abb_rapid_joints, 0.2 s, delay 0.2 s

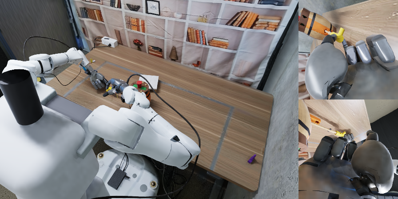R joints -30 -47 -62 -135 -14 -28 17, 362 144 171, -22 54 -81, -94 -34 3, 47, tips -66 -135 233, -63 -194 232, -28 -136 138, -7 -141 132, 7 -152 120. L joints 6 48 64 -50 -33 33 -69, 481 234 66, -47 -88 1, -1 0 -100, 19, tips -62 152 219, -63 183 219, -32 148 125, -15 158 120, 5 162 111. Camera -231 -439 965, 60 31 -73, 46 -89 0
T_ROB_R: MoveAbsJ [-29.8,-47.3,-61.6,-135.1,-13.7,-27.7,16.7], vmax, fine, tool0;
T_ROB_R: g_MoveTo 47.2;
T_ROB_R: Set_thumb [-65.6,-135.4,232.9];
T_ROB_R: Set_index [-63.0,-194.4,232.2];
T_ROB_R: Set_middle [-28.2,-136.2,137.5];
T_ROB_R: Set_ring [-6.8,-141.0,132.5];
T_ROB_R: Set_little [6.9,-152.1,120.4];
T_ROB_L: MoveAbsJ [6.0,47.7,64.2,-49.9,-32.6,33.0,-69.3], vmax, fine, tool0;
T_ROB_L: g_MoveTo 18.6;
T_ROB_L: Set_thumb [-62.0,152.4,218.6];
T_ROB_L: Set_index [-62.7,182.5,219.4];
T_ROB_L: Set_middle [-31.8,148.5,125.5];
T_ROB_L: Set_ring [-15.2,157.6,120.2];
T_ROB_L: Set_little [4.6,161.8,111.1];

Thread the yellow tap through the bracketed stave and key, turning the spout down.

T_ROB_R: g_MoveTo 50.4;
T_ROB_R: Set_thumb [-65.5,-135.7,232.9];
T_ROB_R: Set_index [-62.8,-193.8,232.2];
T_ROB_R: Set_middle [-28.2,-136.2,137.6];
T_ROB_L: MoveAbsJ [6.0,48.3,64.7,-52.6,-33.6,34.7,-67.5], vmax, fine, tool0;
T_ROB_L: g_MoveTo 0.0;
T_ROB_L: Set_thumb [-62.1,152.3,218.6];
T_ROB_L: Set_index [-62.6,182.5,219.4];
T_ROB_L: Set_middle [-31.8,148.4,125.6];
T_ROB_L: Set_little [4.6,161.8,111.0];
